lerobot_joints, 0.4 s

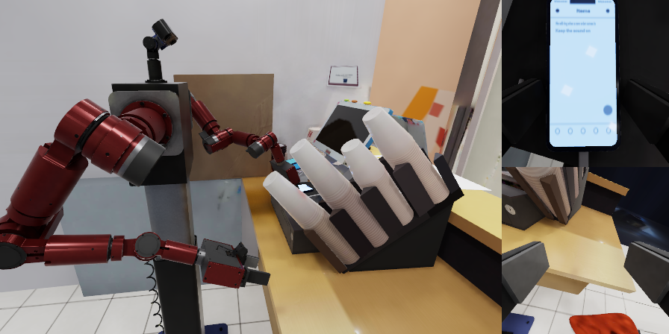R joints 51 -92 77 115 -51 -14 -153, 286 -423 148, 92 2 -38, 14 -95 27, 78. L joints -128 -123 146 -46 8 87 -78, 530 90 124, 41 11 -91, 28 -96 1, 78. Camera 201 -916 610, 13 93 -34, 99 -13 0
{"right_j1.pos": 51.3, "right_j2.pos": -92.4, "right_j3.pos": 76.8, "right_j4.pos": 115.4, "right_j5.pos": -50.9, "right_j6.pos": -14.4, "right_j7.pos": -153.4, "right_grip.pos": 100, "left_j1.pos": -128.3, "left_j2.pos": -122.6, "left_j3.pos": 146.4, "left_j4.pos": -46.5, "left_j5.pos": 8.2, "left_j6.pos": 86.8, "left_j7.pos": -77.7, "left_grip.pos": 99}

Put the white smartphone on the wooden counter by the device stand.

{"right_j1.pos": 51.3, "right_j2.pos": -92.4, "right_j3.pos": 76.8, "right_j4.pos": 115.4, "right_j5.pos": -50.9, "right_j6.pos": -14.4, "right_j7.pos": -153.4, "right_grip.pos": 99, "left_j1.pos": -128.3, "left_j2.pos": -122.6, "left_j3.pos": 146.4, "left_j4.pos": -46.3, "left_j5.pos": 8.2, "left_j6.pos": 86.7, "left_j7.pos": -77.8, "left_grip.pos": 91}
